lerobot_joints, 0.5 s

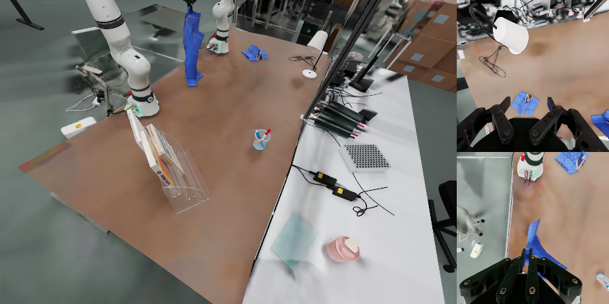R joints 76 -8 8 -98 3 92 -13, 36 -12 477, 0 3 -100, 99 13 0, 12. L joints -2 8 -1 -79 3 87 9, 594 518 485, 1 5 -100, -21 -98 -5, 85. Camera 857 -1154 869, -20 55 -81, 89 45 9
{"right_j1.pos": 76.3, "right_j2.pos": -7.6, "right_j3.pos": 7.9, "right_j4.pos": -98.2, "right_j5.pos": 2.7, "right_j6.pos": 92.1, "right_j7.pos": -12.5, "right_grip.pos": 14, "left_j1.pos": -2.3, "left_j2.pos": 8.3, "left_j3.pos": -1.4, "left_j4.pos": -78.9, "left_j5.pos": 3.2, "left_j6.pos": 87.1, "left_j7.pos": 8.5, "left_grip.pos": 100}

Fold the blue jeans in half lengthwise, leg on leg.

{"right_j1.pos": 79.8, "right_j2.pos": -1.3, "right_j3.pos": 12.7, "right_j4.pos": -78.6, "right_j5.pos": 1.4, "right_j6.pos": 77.8, "right_j7.pos": 2.8, "right_grip.pos": 0, "left_j1.pos": -2.3, "left_j2.pos": 8.3, "left_j3.pos": -1.4, "left_j4.pos": -78.9, "left_j5.pos": 3.2, "left_j6.pos": 87.1, "left_j7.pos": 8.5, "left_grip.pos": 100}
